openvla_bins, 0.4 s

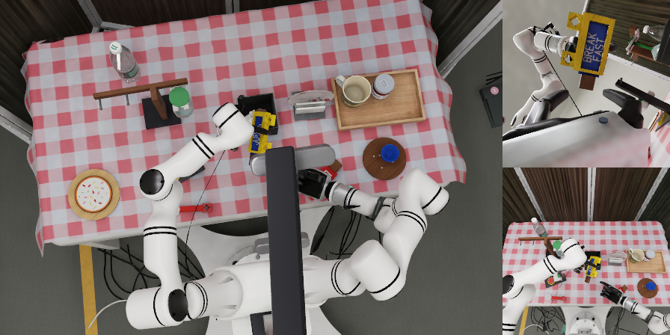R 97 -6 1711, -76 -35 -55, -47 -31 83, 44, tips 2 67 130, 4 132 137, -8 89 82, -26 88 79, -46 93 78. L 18 -94 1652, 85 9 52, -51 -10 85, 62, tips -3 55 133, -3 135 141, 9 85 83, 27 86 78, 45 93 75. Camera 1814, 0 -17 -99

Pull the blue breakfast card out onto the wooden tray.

104 123 120 115 115 131 107 128 128 128 128 128 128 128 128 128 128 128 128 128 128 128 158 127 143 138 124 162 42 128 128 128 128 128 128 128 128 128 128 128 128 128 128 128
